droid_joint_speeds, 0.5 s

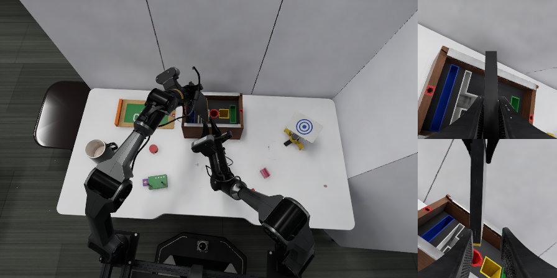R joints 51 115 -61 46 -52 -61, 423 7 218, 96 26 -9, 27 -81 52, 24. L joints -24 117 -114 2 49 -50, 518 79 266, 62 -26 -74, 25 -83 50, 12. Camera 52 -18 996, 37 3 -93, 7 -100 0

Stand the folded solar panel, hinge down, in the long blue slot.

[-0.67, -0.73, 0.59, -1.02, 0.99, 0.21, 0.74, -0.24, 0.15, -0.19, 0.84, 0.21, 0.03, 1.00]
